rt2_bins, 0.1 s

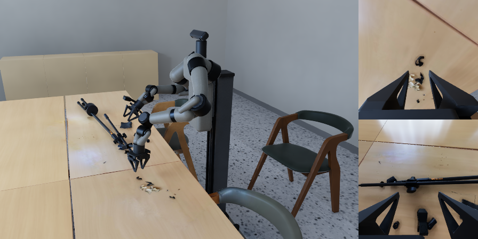R 412 -280 154, 73 9 -68, 13 -99 1, 89. L 447 230 63, 6 1 -100, -87 -50 -6, 45. Base. Camera 700 1618 832, -30 -89 -34, -95 32 0

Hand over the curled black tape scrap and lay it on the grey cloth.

0 128 128 128 128 128 128 2 129 126 128 127 127 127 123 128 128 128
